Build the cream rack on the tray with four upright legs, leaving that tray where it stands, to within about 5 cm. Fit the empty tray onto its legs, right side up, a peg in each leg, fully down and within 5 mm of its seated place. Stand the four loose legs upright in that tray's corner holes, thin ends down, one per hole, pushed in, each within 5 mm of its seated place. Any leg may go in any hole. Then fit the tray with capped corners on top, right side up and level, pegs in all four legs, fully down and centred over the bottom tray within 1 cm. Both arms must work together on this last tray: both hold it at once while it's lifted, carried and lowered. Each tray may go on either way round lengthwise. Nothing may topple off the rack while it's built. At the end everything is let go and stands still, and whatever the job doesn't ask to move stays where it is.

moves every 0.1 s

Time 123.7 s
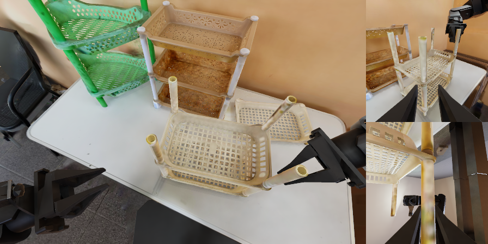C560 R548583264423558473534500406018e644529243 L463580264590504543543500410029e395568175

R504498506
R503499504
R501500502
R500500502
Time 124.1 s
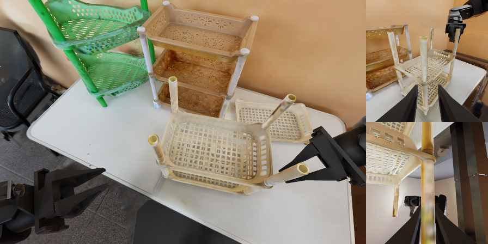C560 R549583265423559474533500405018e645528243 L463580264590504543543500410029e395568175

hold
R500499501500501500524
R500500501500501500525
R500500500500500501522
R499499498
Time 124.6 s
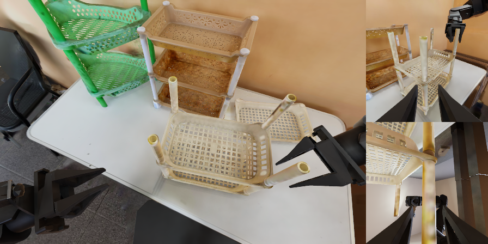C560 R549583265423559475532500405042e645528243 L463580264590504543543500410029e395568175

hold
hold
hold
R517487505499502499500
R535476512498505499500
